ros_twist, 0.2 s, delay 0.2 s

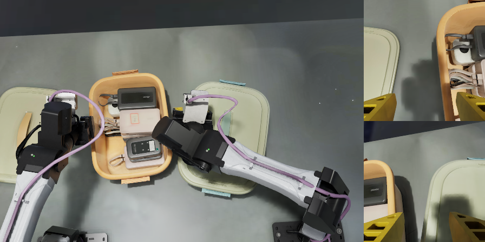R 320 -16 210, 78 -2 -62, -10 -99 -9, 44. L 316 294 193, 63 1 -78, 1 -100 0, 55. Camera -13 27 1118, 32 -2 -95, -6 -100 0

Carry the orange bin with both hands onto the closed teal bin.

right_twist: {linear: {x: 0.045, y: 0.086, z: -0.015}, angular: {x: 0.04, y: 0.00, z: 0.17}}
right_gripper: {position: 0.045}
left_twist: {linear: {x: 0.013, y: -0.039, z: -0.047}, angular: {x: 0.01, y: -0.08, z: 0.02}}
left_gripper: {position: 0.046}
